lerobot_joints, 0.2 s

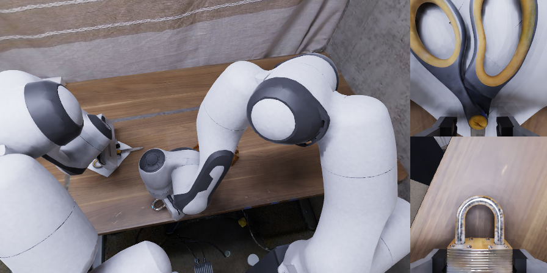R joints 18 37 29 -131 -49 157 20, 292 147 18, 0 0 -100, 92 40 0, 52. L joints 23 35 -13 -127 -26 156 -13, 518 311 23, 2 -31 -95, 100 8 0, 36. Camera -42 76 889, 54 -11 -84, -19 -98 0
{"right_j1.pos": 17.9, "right_j2.pos": 37.2, "right_j3.pos": 29.0, "right_j4.pos": -131.4, "right_j5.pos": -49.3, "right_j6.pos": 157.2, "right_j7.pos": 20.2, "right_grip.pos": 66, "left_j1.pos": 23.2, "left_j2.pos": 34.7, "left_j3.pos": -13.4, "left_j4.pos": -126.8, "left_j5.pos": -26.1, "left_j6.pos": 155.8, "left_j7.pos": -13.3, "left_grip.pos": 46}

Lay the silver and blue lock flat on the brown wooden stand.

{"right_j1.pos": 17.7, "right_j2.pos": 36.9, "right_j3.pos": 29.3, "right_j4.pos": -131.5, "right_j5.pos": -49.1, "right_j6.pos": 157.2, "right_j7.pos": 20.1, "right_grip.pos": 60, "left_j1.pos": 23.2, "left_j2.pos": 34.7, "left_j3.pos": -13.4, "left_j4.pos": -126.8, "left_j5.pos": -26.3, "left_j6.pos": 155.8, "left_j7.pos": -13.3, "left_grip.pos": 47}
